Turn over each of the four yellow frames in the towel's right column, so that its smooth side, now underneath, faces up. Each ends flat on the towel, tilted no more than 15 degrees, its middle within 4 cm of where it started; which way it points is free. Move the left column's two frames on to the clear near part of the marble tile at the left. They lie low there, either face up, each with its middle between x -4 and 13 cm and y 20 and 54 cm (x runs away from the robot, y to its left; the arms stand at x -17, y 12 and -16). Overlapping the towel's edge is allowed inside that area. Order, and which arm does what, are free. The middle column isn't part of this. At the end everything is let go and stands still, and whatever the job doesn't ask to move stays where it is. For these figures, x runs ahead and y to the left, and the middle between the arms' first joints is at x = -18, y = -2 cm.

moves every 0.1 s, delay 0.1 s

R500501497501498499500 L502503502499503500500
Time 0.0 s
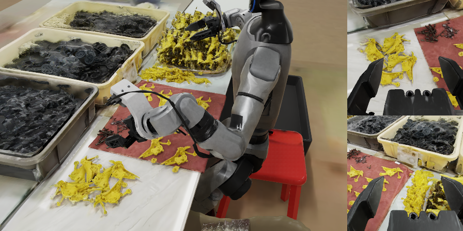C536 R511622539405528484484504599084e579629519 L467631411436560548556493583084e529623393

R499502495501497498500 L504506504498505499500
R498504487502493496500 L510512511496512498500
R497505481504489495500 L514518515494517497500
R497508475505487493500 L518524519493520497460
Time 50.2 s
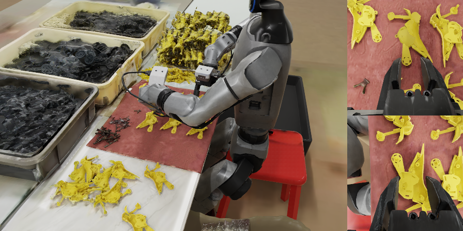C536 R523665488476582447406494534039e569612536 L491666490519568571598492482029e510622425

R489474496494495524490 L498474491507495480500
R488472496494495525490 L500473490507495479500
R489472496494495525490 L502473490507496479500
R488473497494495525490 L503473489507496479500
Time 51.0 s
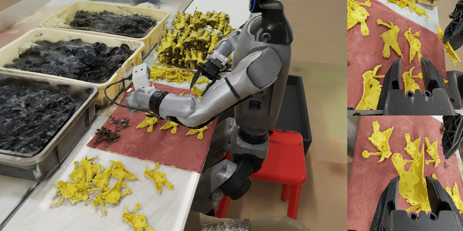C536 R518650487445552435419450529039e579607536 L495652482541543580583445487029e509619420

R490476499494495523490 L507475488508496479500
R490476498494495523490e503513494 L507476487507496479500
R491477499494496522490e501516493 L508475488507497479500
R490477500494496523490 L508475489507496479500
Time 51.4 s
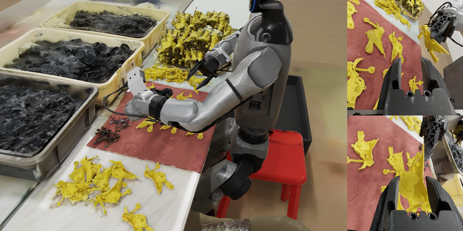C536 R514642487437531429433431529039e579610535 L498645477546526585566426487029e510620415

R491478500495496522490 L509476489507496479500
R491477499495495522490 L510475490508496479500
R491477500495495522490 L511475491508496479500
R491478500494496522490 L512475494508496479500
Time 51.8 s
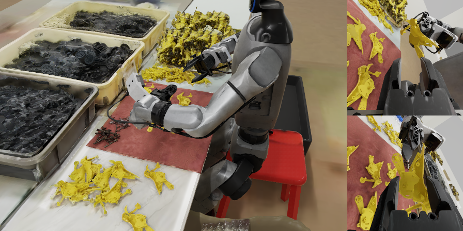C536 R510635486436509424452418530039e577615532 L502638473547508588544412485029e512621411

R491479501494496522490 L512475496507496479500
R492481501494496521490 L511477502507496480500
R493482501495496520490 L509480506507496481500
R496487501496497515490 L505485508506496486500
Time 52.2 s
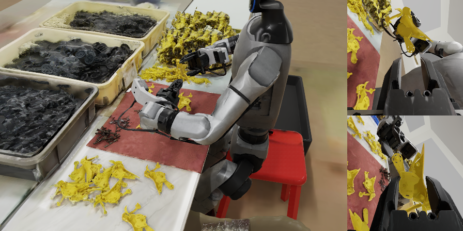C536 R506628486440487421474410534039e572621530 L507631472543491590520404480029e516625408

R497491502497498511490 L502489506505497490500
R499494502498499506490 L499493503503498495500
R500496501498500503490 L499495501e499497497
R500496501 L498497500e498496496
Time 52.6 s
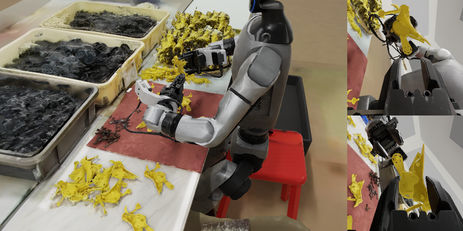C536 R505626486444479420483408536039e568624528 L509628474540482590509403477029e519627409

R500496501 L498497500
R500496501 L497497501
R500496501 L497497500
R500497501 L497498500
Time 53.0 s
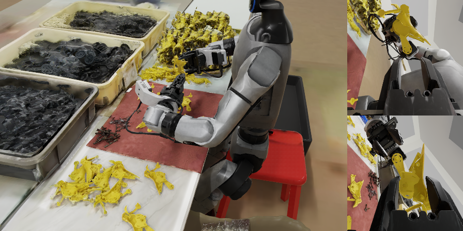C536 R505626486444479420484408536039e568624528 L509628474539482590509403477029e518627409

R500497501 L498498500
hold
hold
hold
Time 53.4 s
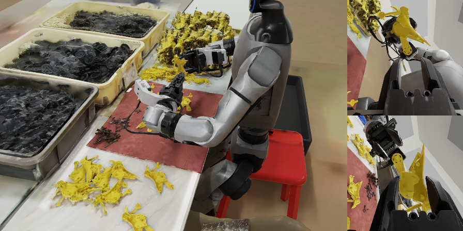C536 R505625486444477420485408537039e568624528 L508628474538481590509403476029e518627409

hold
hold
L503501507
L505501512
L505500511
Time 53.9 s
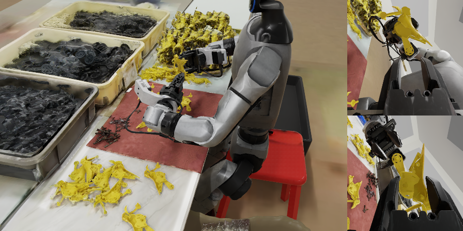C536 R505625486444477420485408537039e568624528 L508628476538482591509403477029e518627409

L504498509
L505497509
L505497509
L505497508
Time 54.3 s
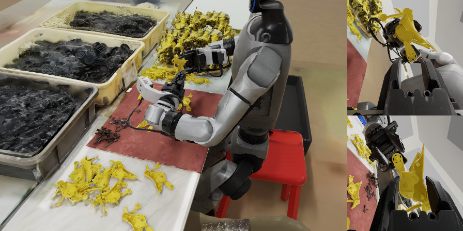C536 R505625486444477420485408537039e568624528 L510628479538482591510403477029e518628411

L505497507
L505497507
L505497505
L504498504
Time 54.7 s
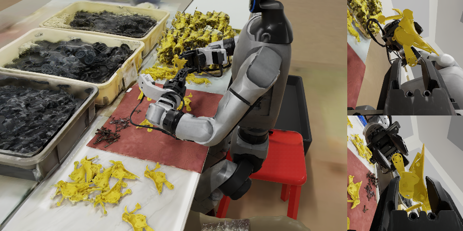C536 R505625486444477420485408537039e568624528 L511627482538482591510403477029e519629413

L503498502
L502499502501501500471
L502499501501500500471
L502499501501500500485
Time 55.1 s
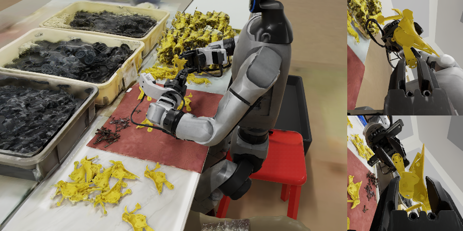C536 R505625486444477420485408537039e568624528 L511627482538482591510403477016e519629413

L502499501501500500485
L502499501501501500485
L502499500
hold
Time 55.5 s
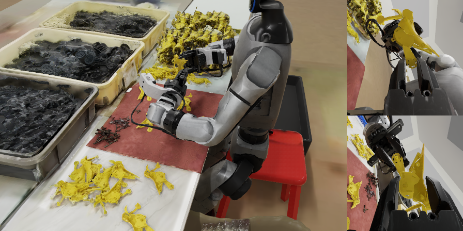C536 R505625487444477420485408537039e568624528 L511627482538482591510403477016e519630413

hold
hold
R500501500500500500520
R501501501500500500520
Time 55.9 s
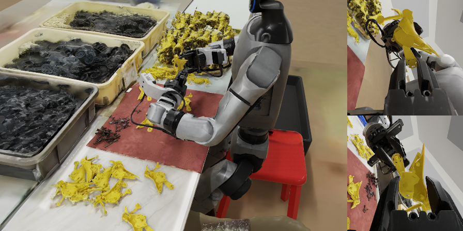C536 R505625487444477420485408537040e568624528 L511627482538482591510403476016e519630413

R504503506500500500516
R508504511
R508505511500501498500 L498502498498500503490
R507504508500502496500 L497503497498500505490
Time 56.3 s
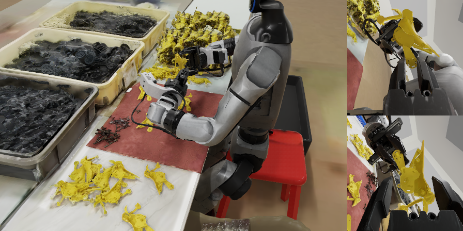C536 R507626489443476421485409539057e569623528 L512627482539481590509404476016e519629413

R508505510497506491500 L496504492497501510490
R509505514494510487500 L494506489496502514490
R510509517492512485500 L492509486495502518490
R510510517492512485500 L492512486495502519490
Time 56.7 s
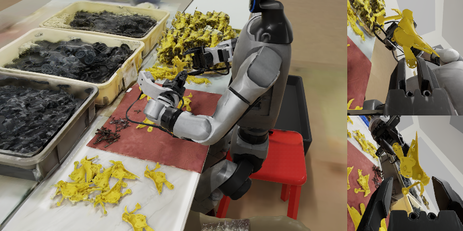C536 R510628493434480428477413544057e576621529 L510628479543489590521405479016e517627411

R509515518492512484500 L493516487495502519490
R507517518492513483500 L493518488495503519490
R502520517491513483500 L494520491495503520490
R499522516491513483500 L495521492494502520490
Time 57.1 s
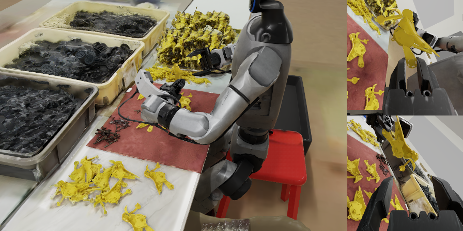C536 R513633500420488441470424557057e583618529 L508634475547504588541410483016e515623408

R494523516491512483500 L499522496495502520490
R492524516492512482500 L501521498495502520490
R488523515492513481500 L504521501495502520490
R486522513491513481500 L505521503494502520490
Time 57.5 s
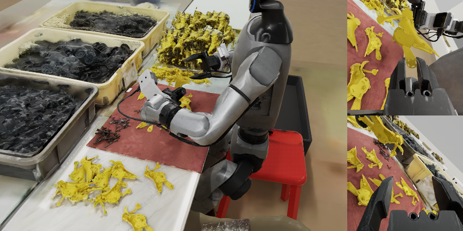C536 R510640506410499456466437570057e585616529 L509641474547520586559421486016e516623406

R484521512491513481500 L508519506495502520490
R482520512491512481500 L509517507495502520490
R481519512492512481469 L510515507495502520490
R481519512492512481469 L510514508495502520490
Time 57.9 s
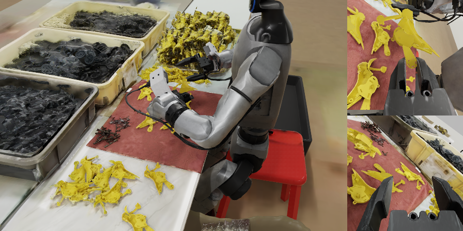C536 R503646511405514471467453582051e583616530 L513648476544536582575435488016e518624406

R481518511492513481482 L511513508495502520490
R481516510492513481500 L512512509495502520490
R481516510492512481500 L513512509494502520490
R481516511492512482500e481508500 L513512509494502520490
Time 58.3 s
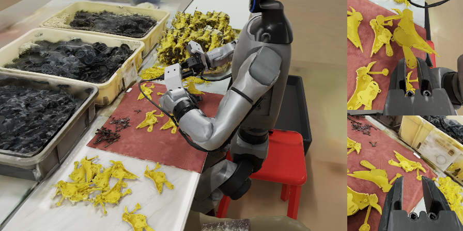C536 R495651515407532483473469591027e578617531 L517652479537550578588454488016e519626406

R481516512492513482500e478510499 L513512509494502520490
R480514513492514482500 L513512509495502520490
R481512513493513483500 L512512508495502518490
R485512512494511485500 L509512506495501516490
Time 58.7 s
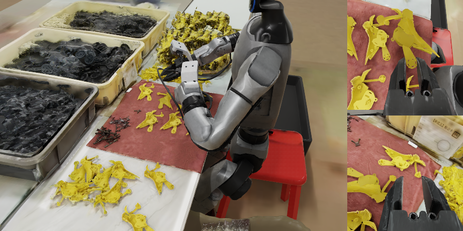C536 R487655518414550492482484597027e570620531 L523656482527562574596475486016e519628408

R489511511495509487500 L507511504496500513490
R493506508498506493500 L503507502498500509490
R494504507498505494500 L501506501498500507490
R493502507498505495500 L501506502498500507490
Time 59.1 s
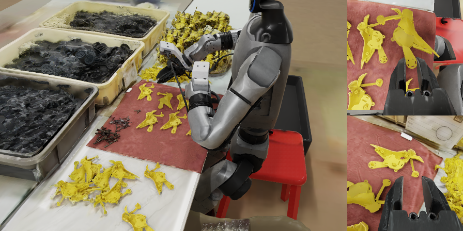C536 R484659521421561497490493599027e562621530 L525659484519568570598488485016e520629411

R491502507498506494500 L501506502498500508490
R492503507498506494500 L500506502498500509490
R493501506498505495500 L499505502498500508490
R494502506498505496500 L499505502498500507490
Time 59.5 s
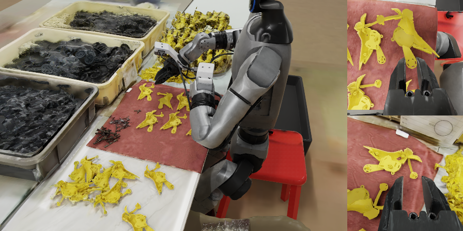C536 R481661522426567499496497600027e558621530 L526661484515572568599495484016e520630412

R494502505499504496500 L498506501499500507490
R495500504500503498500 L498504501499500506490
R496498503 L498502501500499504490
R497496502 L497500501
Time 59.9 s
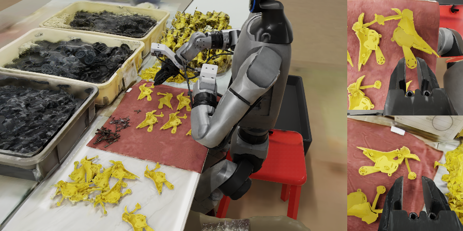C536 R481663523430571500500499600027e555621529 L527662484511574567599500483016e520630414

R496495503 L497500500
R496495503 L497500500
R496495502 L498500501
R497496502 L498500501
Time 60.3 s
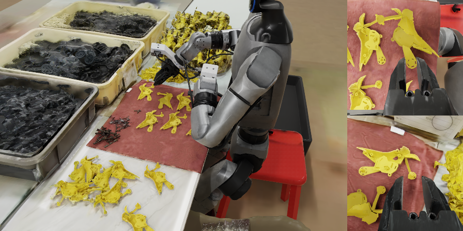C536 R481663523430571501500500600027e555622529 L526662484510574567599502483016e520630414

R498497502
R498498501
R499499500
R499499501
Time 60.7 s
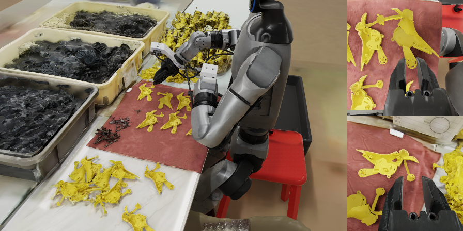C536 R480662523429571501501499600027e555621529 L526662484509574567599502484016e520631414

hold
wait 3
R497502499 L500507500
R495504498 L500511500
R494505498 L500514500
